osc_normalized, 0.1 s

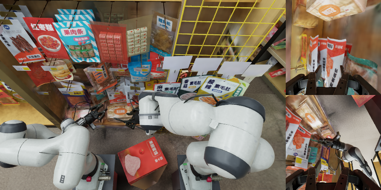R 263 108 711, 26 70 -67, -94 34 -1, 50. L 460 312 456, 70 -72 -1, 71 69 -14, 50. Camera -152 18 1682, 51 -1 -86, 0 -100 1

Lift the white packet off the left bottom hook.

[0.000, 0.000, 0.000, 0.000, 0.000, 0.000, -0.15, 0.057, -0.012, -0.006, -0.001, 0.007, 0.042, -0.13]
